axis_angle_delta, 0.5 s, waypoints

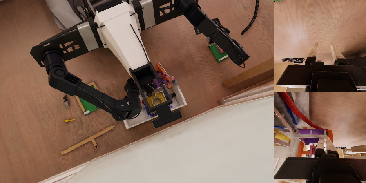R 105 82 109, -7 50 -87, -98 -17 -2, 4. L -46 464 99, -29 -10 -95, -3 -99 11, 36. Camera 328 -115 1494, -13 6 -99, 42 91 0

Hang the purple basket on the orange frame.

right position: 0.1 -0.1 -0.1; rotation: -0.69 0.16 -0.71 0.1; gripper: 0.0
left position: 2.8 9.1 0.2; rotation: 0.24 -0.94 0.25 10.9; gripper: 3.2
